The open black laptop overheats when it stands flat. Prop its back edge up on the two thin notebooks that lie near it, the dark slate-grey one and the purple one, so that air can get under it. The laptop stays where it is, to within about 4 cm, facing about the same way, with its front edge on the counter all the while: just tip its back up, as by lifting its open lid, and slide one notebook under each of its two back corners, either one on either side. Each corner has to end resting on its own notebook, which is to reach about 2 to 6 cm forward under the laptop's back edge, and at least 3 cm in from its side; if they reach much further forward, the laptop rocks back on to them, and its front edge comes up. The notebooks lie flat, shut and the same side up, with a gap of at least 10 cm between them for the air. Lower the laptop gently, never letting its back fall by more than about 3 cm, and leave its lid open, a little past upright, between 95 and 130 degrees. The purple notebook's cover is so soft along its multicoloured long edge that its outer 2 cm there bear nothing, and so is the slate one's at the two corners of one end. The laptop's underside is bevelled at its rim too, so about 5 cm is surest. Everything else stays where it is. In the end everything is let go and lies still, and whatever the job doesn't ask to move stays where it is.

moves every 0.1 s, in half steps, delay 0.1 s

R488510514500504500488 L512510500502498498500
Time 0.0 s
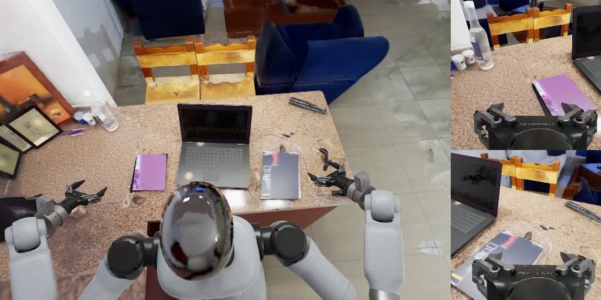C563 R593742356463557573589498546102e604704216 L366739339523557578596501471102e383708197

R475520531500506500488 L524520501504496499500
R451530550498506502480e534478531 L546530501508494497495e538484471
R443536563496508501486e548468547 L558536502510494497495e548476464
R428548568492508499480 L573546498511494495494
R421548576492510499486 L581546501513494494500
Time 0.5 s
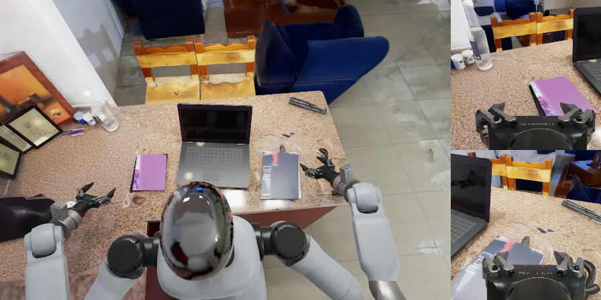C563 R585750370471559575593499536077e612701227 L375747339519551584597501477097e393707191

R413544583492510499480e572480619 L585544502513492494500e564510473
R415542583490512499486e574460646 L584542504513492496500e562504477
R417552575482514495480 L585546502511494495495
R419554573480516495486 L585546502513492494495
R425550570477518493488 L578548503513488496495
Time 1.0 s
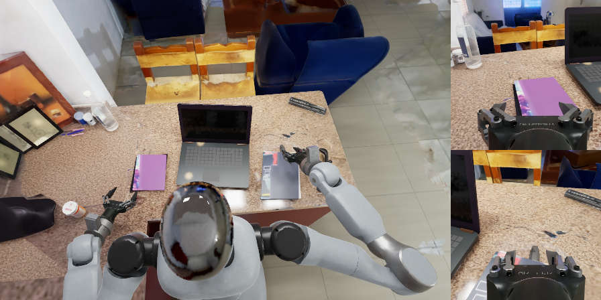C563 R566762391484568572598501521048e626694262 L394759339513541590599501485092e408710185

R438556564471522492494 L574550503511486495500e540500490
R455548548473522492500 L560548503509486495500e517496494
R473542533475522492500 L547552499507484495500
R488532516479518495500 L524542499505486497500
R494520511484512496500 L512532500502488498500e479500505
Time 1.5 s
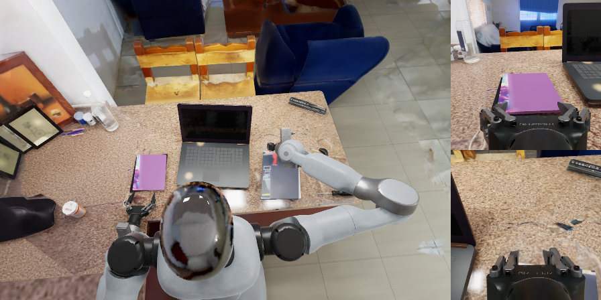C563 R556773399500583556600499501043e625684300 L406770339502534594600500497090e416712184

R501510506494506497500 L502516500500494500500e463488503
R499502504 L508510497
hold
hold
hold
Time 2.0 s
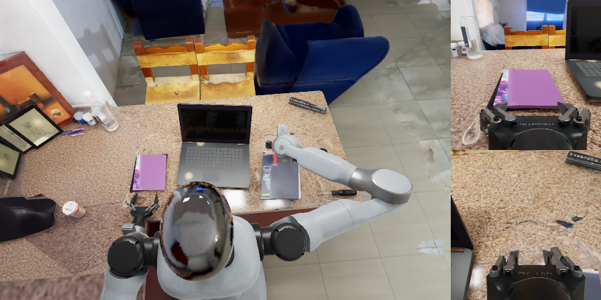C563 R556774400503585553600498497043e623683307 L407773339499533594600500501090e414712184

R498516498 L502516500
R499530496 L502530502
R498540488 L499538508e462516515
R500540484 L498538512e453520518
R500528474 L499526524
R497516463 L497514538500502500500
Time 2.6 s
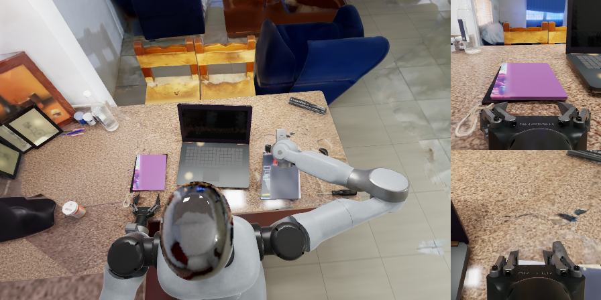C563 R556782398503585553600498498043e623684307 L407781342499534594600500501090e405717189

R488506454500490500500 L490502555500514500500
R477504446502482500500 L485502563498526500500e411536554
R470504439502478502500 L480498570497526504500
R471504437502478502500 L486500571495524503500
R475506436500478502500 L496498572496520501500
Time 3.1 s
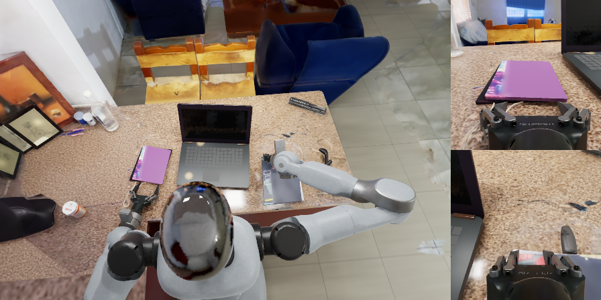C563 R551782388497583555599497510043e626686299 L406782356515536592599499484090e391726199

R475506436500478502500 L495498574498518502500
R479506436502478502500 L508500574498512502500
R481506435502478502500 L510502572495506503500
R486506431500478502500 L520500572
R486506431500478502500 L522498572498500502500
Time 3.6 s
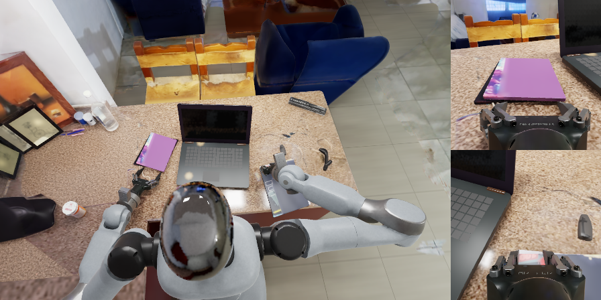C563 R546782372483581556594497533043e629690281 L408781376525540588596500473090e377738220

R490506440502482502500 L528500571496496499500
R493506449500486502500 L530498571496492499500
R497506461498490502500 L533496567498486500500
R500506472498494500500 L537496566498482500500
R497496495 L535496555498484500500e518546571
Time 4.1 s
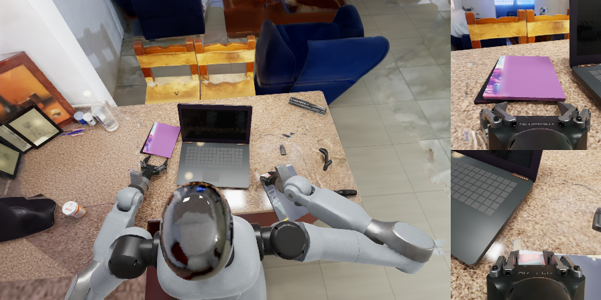C563 R544782362475580555590497544043e629692267 L415782393515544589599500483090e378751238

R490488513 L527494548498486500500e507530566
R485456522507490509500 L517500535498490502500
R486430524516480516500 L514500526500492500500
R493408537517478521500 L504492501e482488512
R487396549517476521500e495498475 L501484480e458466496
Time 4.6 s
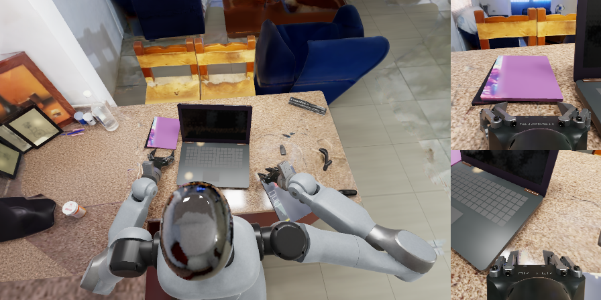C563 R539772365462575555584503554043e628693263 L419782400508545589600500491090e380757249

R482390566516474518500e505488523 L504474488498518500500
R476398567510474516500 L512476502497534495500
R469400578506472515500 L491468519494544499500
R464400584506472515500 L493472521490550499500e398380566
R463406592505474511500 L482468530487550504500e409378586
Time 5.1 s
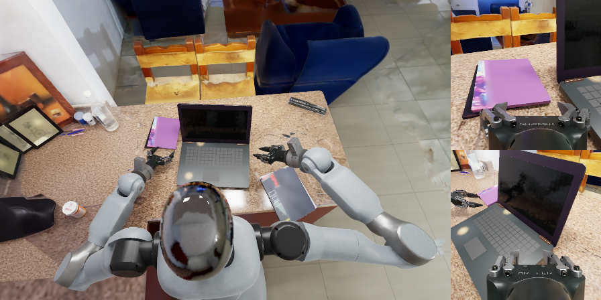C563 R530747379437562547566511574043e628691272 L422776399533548581593496465090e365742255

R458410593501472510500 L480476529485550508500
R450416596497472508500 L475478537482548512500
R449422602497472508500 L468480542480546515500
R441430601495470505500 L463480549479542521500e507464636
R442438607493470503500 L462482555480538527500e520458644
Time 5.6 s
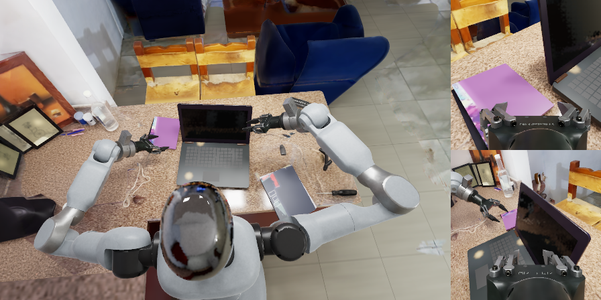C563 R517726400422556526542518589043e622682306 L420769406559563549567494426090e354723281

R433452604492468503500 L458490557483534536500
R428466605490468501500e365440656 L455492558484530538500
R431496587486470498500e353454639 L454496556490530541500
R439514574488474496500 L450502553494528546500
R456524552490482497500 L447510547495528546500e543432583
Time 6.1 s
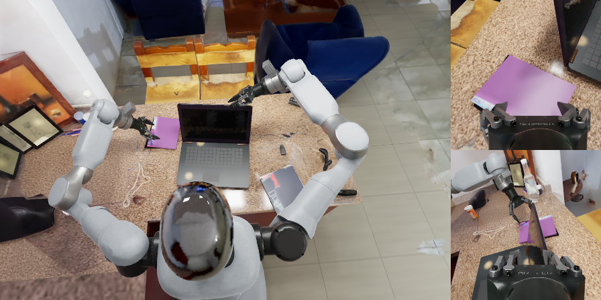C563 R498718420417556494512528595043e595671342 L410768419544587522541503409090e363712314

R469530534492488497500 L449512543498532544500e542434573
R489516519 L441520534496536542500
R499508510 L448524527495538538500
R503500505e496486499 L456524514490536527500
R504500501e496484499 L465520503488536516500e546468543
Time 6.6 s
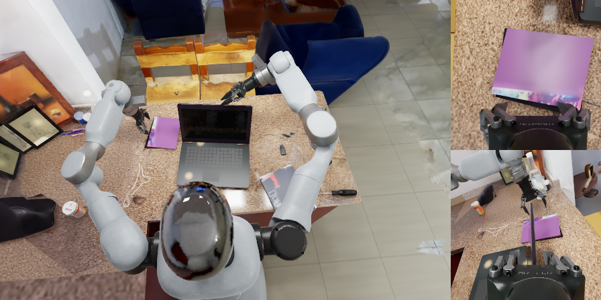C563 R492722425418556485504532595043e578673353 L398773427513599508503508400090e375699332

R504500503 L472514500489526508500e540462534
L476508499489516507500
L486504500493508503500
L494500501
hold
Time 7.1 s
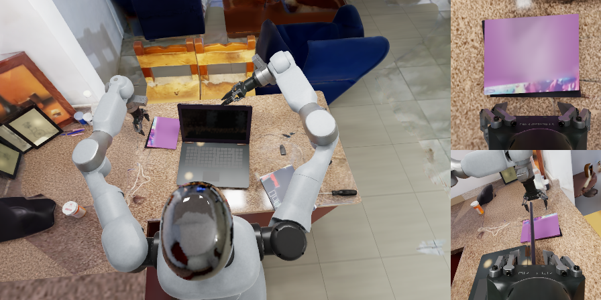C563 R493722425419556485505532595043e577672353 L394776427510600499488500401090e383694338

hold
hold
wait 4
R493520495
R485540492
R482554483
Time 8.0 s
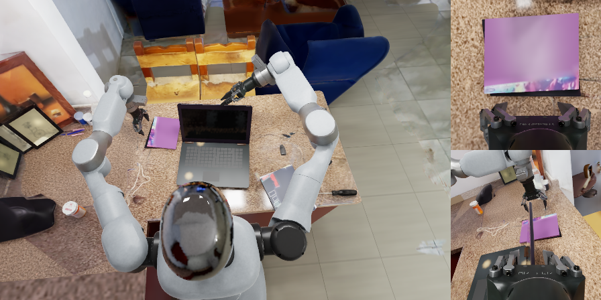C563 R491725425419557486505531595043e578672353 L394775427510600499488500401090e383693338

R482554481
R488538484496500499495
R493524489496500499495
R498510498498500500460
R500506498500500500461
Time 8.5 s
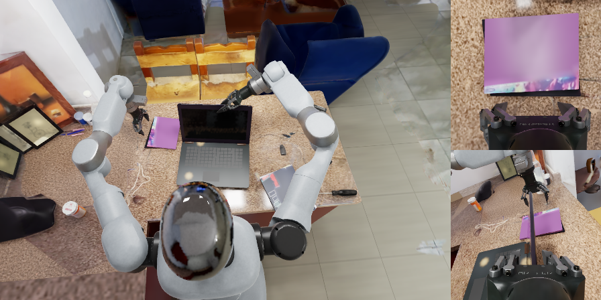C563 R488733423419557485505532595027e579675353 L394775427510600499488500401090e383693338

R500504498500500500473
R501504496498500502492
R501504496498500500491
R501504496498500500491
R501504496
R500504498
R501500492504500501491
R500496486508500499491
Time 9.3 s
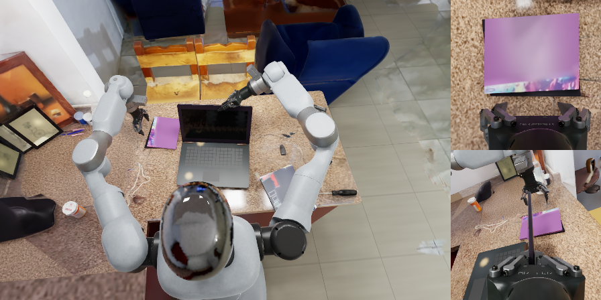C563 R488733422419556486505531595009e581674352 L394775427510600499488500401090e383693338

R500486472514500498491
R499478462520500499491
R499468453524498499491e562460450
R499460451524498499491e558462448
R498456457522498499491
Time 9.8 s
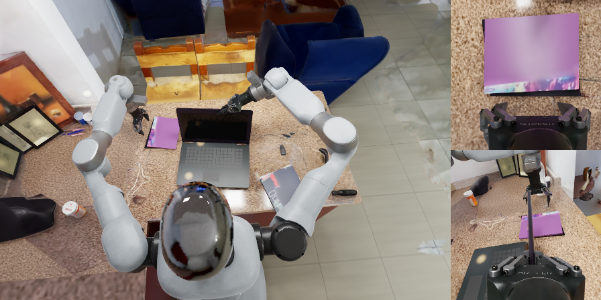C563 R489730414420560496506515599009e592670344 L394775427510600499488500401090e383693338

R493454461520498501491
R492460471514498502491
R493466479508498503491
R493474489
R495478493
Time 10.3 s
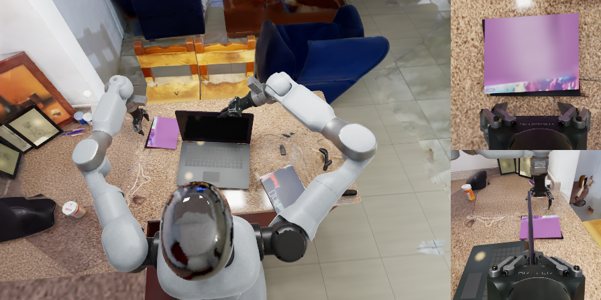C563 R489725409420561502507506600009e599666337 L394775427510600499488500401090e383693338

R495480495
R495480495
R496482497
R498486500
R497488504
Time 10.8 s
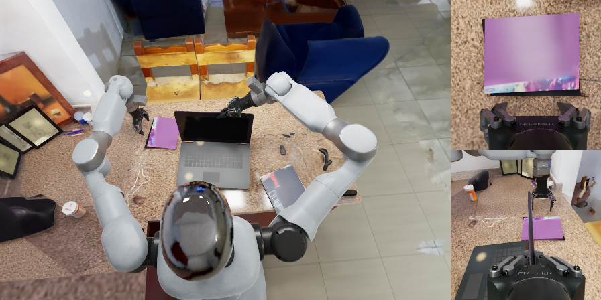C563 R488724408420560501505506600010e599666337 L394775427510600499488500401090e383693338

R497490504
R499490504
R499492504
R499494504
R499496504
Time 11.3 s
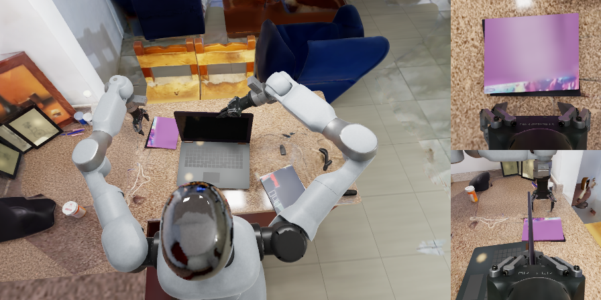C563 R488724408420560501505506600010e599666337 L394775427510600499488500401090e383694338

R499498504
R499498504
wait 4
L492514501500502500500
L486528502500506500500
L494538499
L510540499
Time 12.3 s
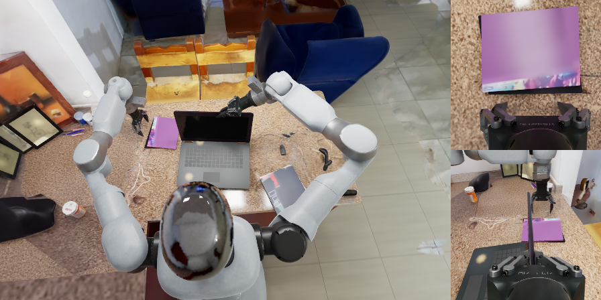C563 R488723408420560501505506600010e599666337 L392779427510599499486500401090e383694339

L527526498e502494502
L537514495e500484502
L547502495
L560502490500500498500
L568500490499498492500
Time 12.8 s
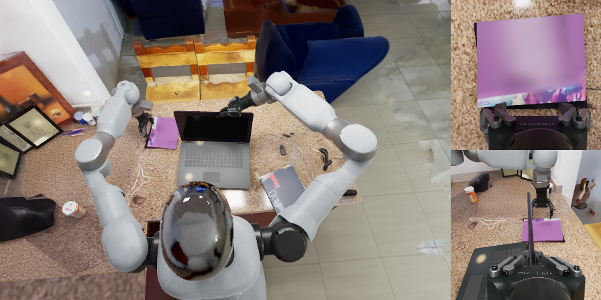C563 R488723408420560501505506600010e599666337 L402783426510599498486500401090e383694339

L566500489498496486500
L568500490498496484500
L566502489498498486500e498492500
L566502491500498486500e502490502
L562502493500498488500
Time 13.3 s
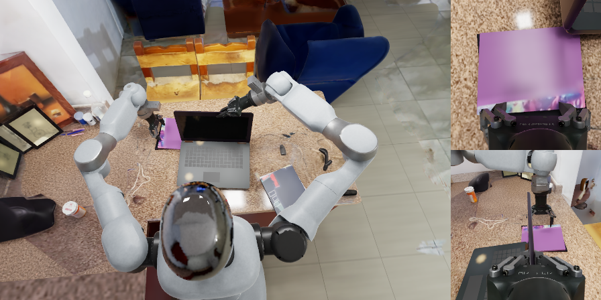C563 R488723408420560501505506600010e599666337 L418783423523597498490500400090e383694338

L556500492498500488500
L549500495497500490500
L539502497499500492500
L529502498
L516502498e502488502
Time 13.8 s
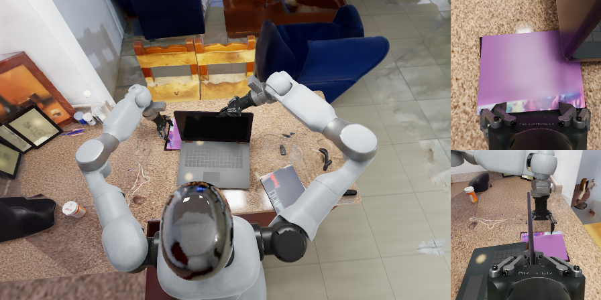C563 R488723408420560501505506600010e599666337 L427783422531595497491500400090e383695339

L510500499e502488502
hold
hold
hold
L484492502
L463482505
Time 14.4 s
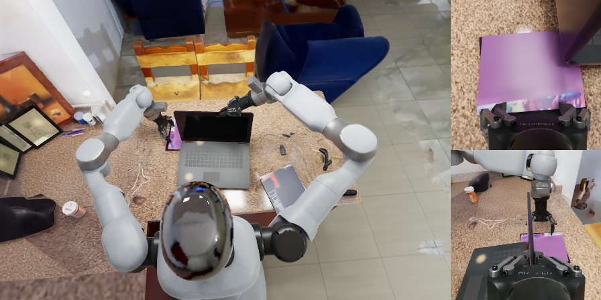C563 R488723408420560501505506600010e599666337 L428783422531595497490500400090e383693338

L462448501501494492491
L475418492504488486491
L494388485505486482485
L513372478503488480490
L528368476503488478485e456454457
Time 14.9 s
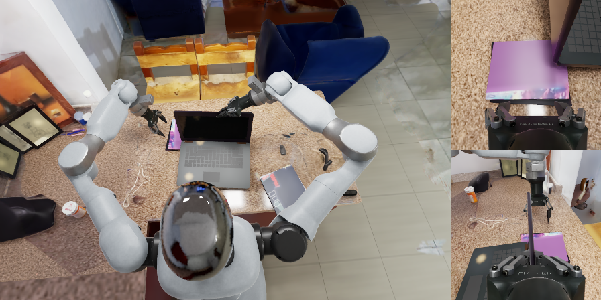C563 R488723408420560501505506600010e599666337 L423761419542591502500502400075e373687331

L534370475503490478490e462456458
L544378472503494482485
L557380472501496480489
L572386474501498478485
L578394477499500480490
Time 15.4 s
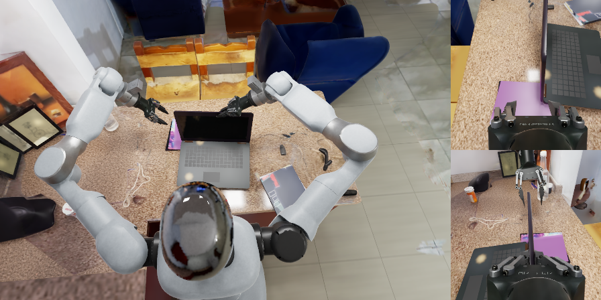C563 R488723408420560501505506600010e599666337 L436729413558581506507503400054e368678325

L594408479497504479491
L607416483495508477495
L605442489493510481500e536480533
L595462497492512483500e543480538
L568486506495508489500
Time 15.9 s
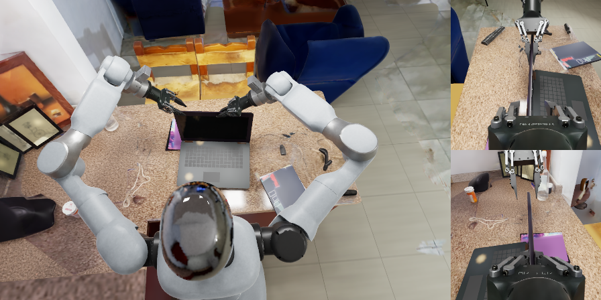C563 R488723408420560501505506600010e599666337 L462711409572569497499497400046e372675329

L547496509495506491500
L523498507497502495500
L507500505e507492505
L497498504
L497500504
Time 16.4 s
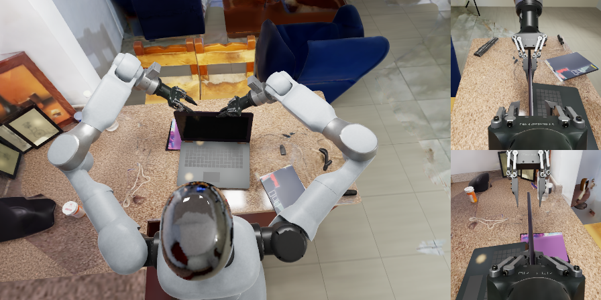C563 R488723408420560501505505600010e599666337 L468710410575566494497495400046e377674333

hold
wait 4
L512520498
L525538495
L534554491
L534554491
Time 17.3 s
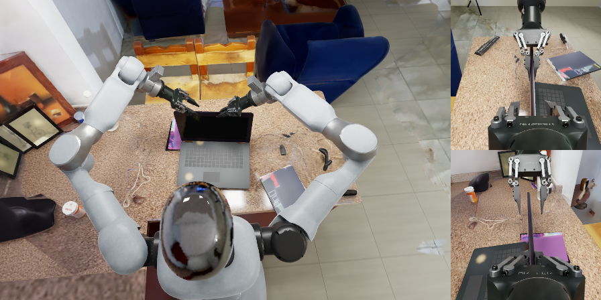C563 R488723408420560501505505600010e599666337 L471716410575566495498495400046e378675333

L525538492500504500492e504500503
L518522490500504500492e504488501
L507508497500500502460
L503504496500500500460
L500500498500500500472
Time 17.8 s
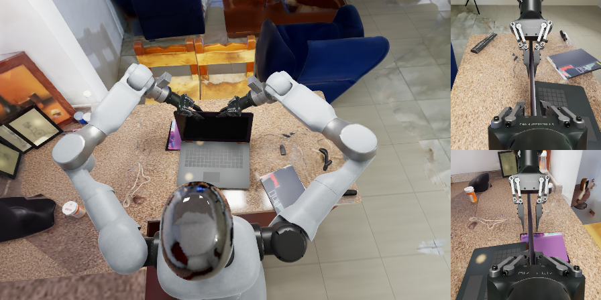C563 R488723408420560501506505600009e599666337 L475722409575566494497495400009e378676334

L500500500500500500491
L500500500500500500491
L500500498500500500491
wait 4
R502500500500500500526 L500498500
R502500500500500500526 L500496500
R514498498500500498532 L500492500
R525500493499500496517 L502486500
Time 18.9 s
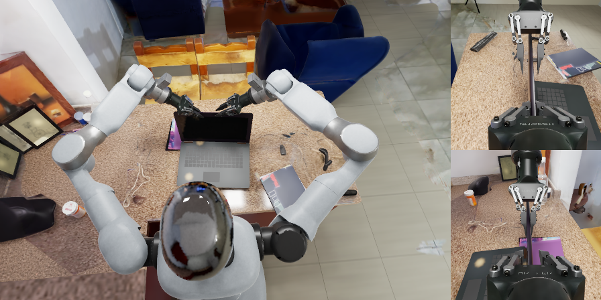C563 R488720409419558502505504600036e600665335 L475723409574567494497494400009e378675334

R538466499498502500513 L502486500e506478499
R548444503497506504506 L502486500e506474499
R575430499497512508508 L502486500
R591428485497514510506 L502486500
R603448460499516510508 L504484501
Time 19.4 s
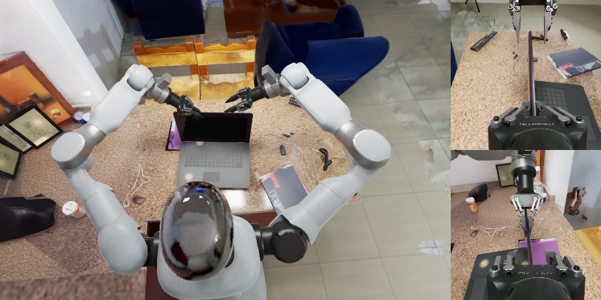C563 R502704408416554507512506599052e608665325 L475723409574567494497494400009e378673333

R604470440501516510506 L504486501
R602500422501518508508 L502486498
R597520413499518506506 L502486498e501480496
R587536403499516506508 L501486494502500498491e495478489
R580544404501516504505 L499488490506500499491
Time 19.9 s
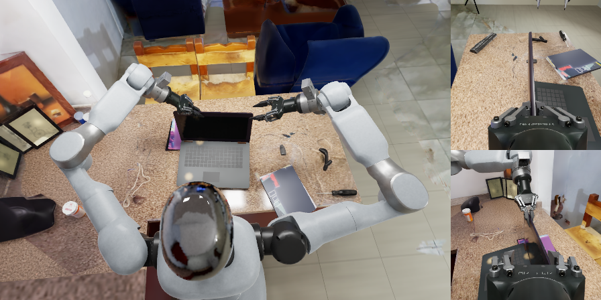C563 R528701391415547522528505596063e624679295 L475720408574567494496495400009e378671332

R575554402499516504508 L500486486508500499491
R569558401499514504506 L501484482508500499491
R564562402502514502508 L501482478510500499491
R562564402502516502506 L499480476510500499491
R560568404500516502508 L500480474510500499491
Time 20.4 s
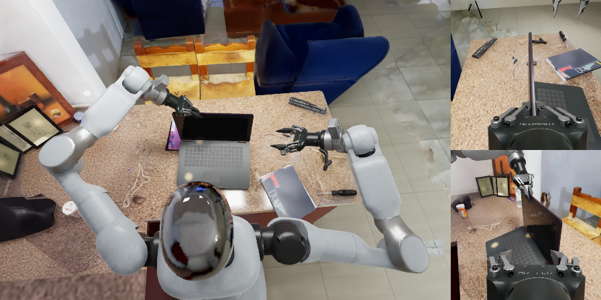C563 R547714368418544536542503591073e625704260 L475716404575566499497503400009e373669327

R558574405500518502506 L500482474510500499491
R554576407500518502508e427526346 L501482476510500501491
R552580404500518502506e419494347 L501484476510500501491
R554586405496518499508 L501486478510502499491
R552588404496520499505 L499490480508502499491
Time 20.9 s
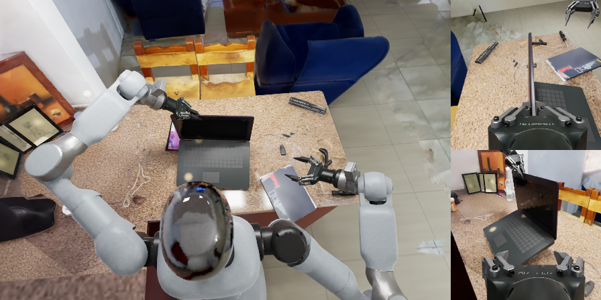C563 R563732346424542550556502583084e607715225 L474712398575566505497511401009e367668321

R549588408498522500500e397474386 L500492484506500501491
R545590409498522502500e399456399 L502494488506500501491
R543594409496524501500 L501496492
R545596411496526499500 L501498494
R540596415496528499500e404460440
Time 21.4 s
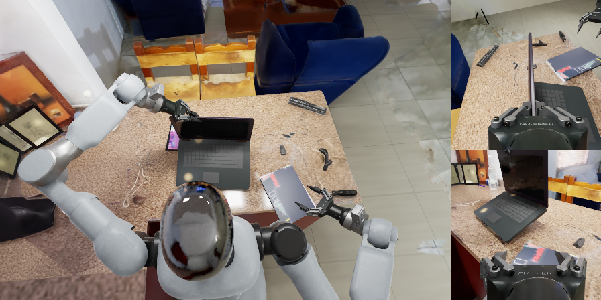C563 R576753325437542565571499570087e581711201 L474710395575566507496514401009e365668318

R536598418496530499500e414448451
R527594427494530499500 Le499488494
R518586442496532499500 Le501488494
R507562465498526500500e448468481
R497542479498520502500e476454486
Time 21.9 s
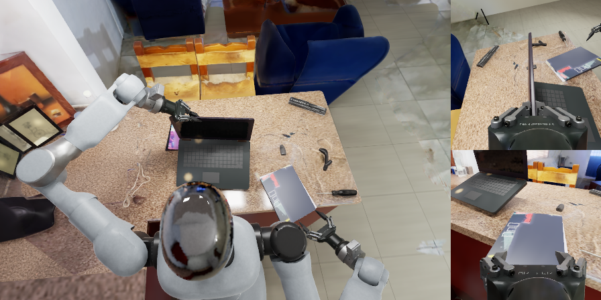C563 R584771312456543578586497550087e562706192 L474710395575566507496515401009e365667318

R490524484496508501500
R487512490
R491504495
R491504495
R493506495
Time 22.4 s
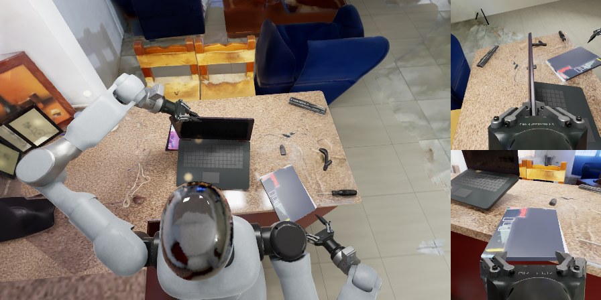C563 R584775310461544581589497545087e559702191 L474710395575566507496515401009e365666317

R494504497
R496502497
hold
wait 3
R502516500
R504532503
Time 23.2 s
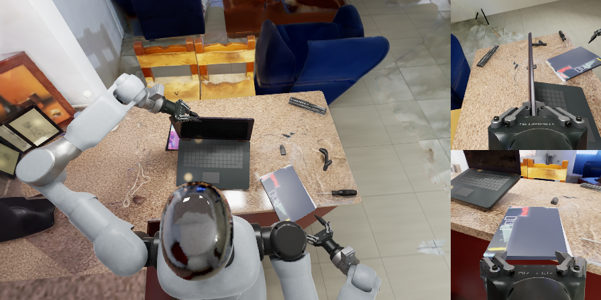C563 R583776309461544580589498545087e560701191 L474710395575566507496515401009e365666317

R503538510e539496510
R498536516e547490511
R488526516
R486514524
R488502543500490500500e558504520
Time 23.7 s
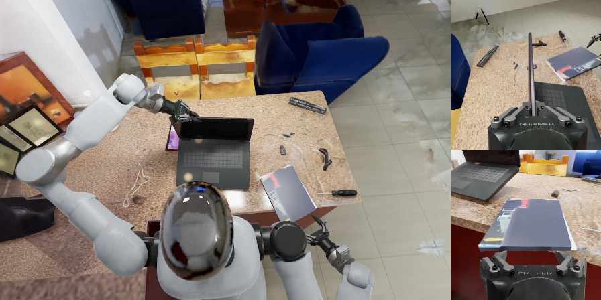C563 R582784312461545580590498544087e568702193 L474710395575566507496515401009e365666317

R490498553500480500500e584508532
R491498549500480500500
R496498542502486500500
R495496532502490500500
R497498524502492500500
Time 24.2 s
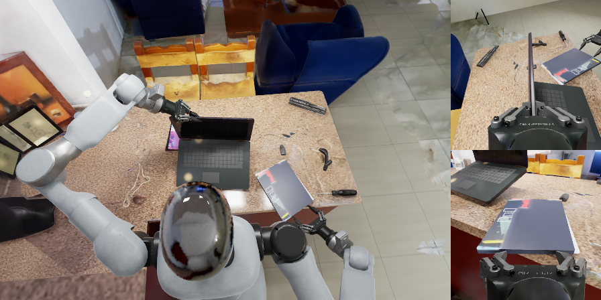C563 R580784323451545575583498556087e580705198 L474710395575566507496515401009e365666317

R498498512
R501498506
R501498504
R501498504
R499498504
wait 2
R492500513
R485500522500496500500
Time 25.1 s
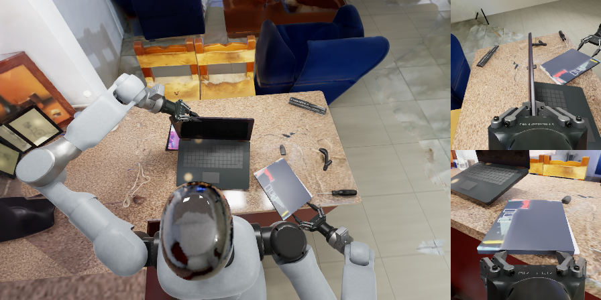C563 R580784325450544574582498557087e583707201 L474710395575566507496515401009e365666317

R475498537500492500500
R469498544500490500500
R455498548502500500500
R447500549502510500500
R437498546502516502500
